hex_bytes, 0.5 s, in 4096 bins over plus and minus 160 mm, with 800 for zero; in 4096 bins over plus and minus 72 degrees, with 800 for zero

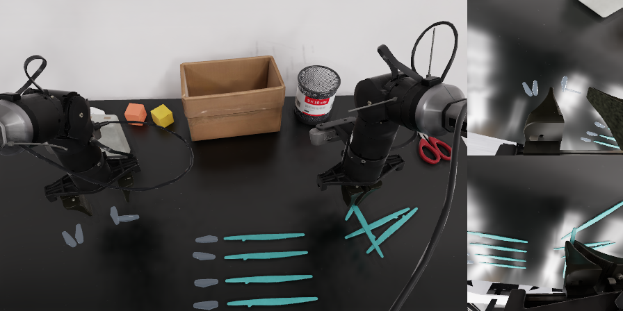R 203 541 319, 3 99 -11, 96 0 28, 6. L -226 541 316, 0 100 0, 91 0 41, 60. Camera 593, -1 79 61, 100 1 0

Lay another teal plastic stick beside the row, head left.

8007FB7FF8047FFBC8FFF8008008008028027FBC26
